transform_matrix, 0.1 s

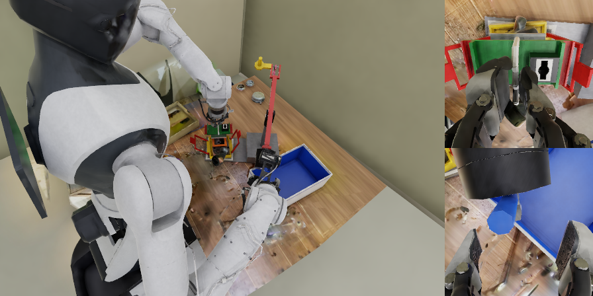R 352 -257 165, 54 46 -70, 56 -82 -10, 82. L 390 83 161, 13 17 -98, 82 -57 1, 6. Camera -6 -477 919, 35 47 -81, 80 -60 0
right matrix: 0.620 0.564 0.544 0.352 0.344 -0.820 0.458 -0.257 0.705 -0.097 -0.703 0.165; gripper: 0.082
left matrix: 0.557 0.820 0.133 0.390 0.801 -0.573 0.174 0.083 0.219 0.010 -0.976 0.161; gripper: 0.006

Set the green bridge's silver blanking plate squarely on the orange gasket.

right matrix: 0.620 0.564 0.545 0.353 0.344 -0.820 0.457 -0.258 0.705 -0.096 -0.703 0.165; gripper: 0.083
left matrix: 0.526 0.839 0.138 0.387 0.814 -0.544 0.203 0.070 0.245 0.006 -0.970 0.161; gripper: 0.000
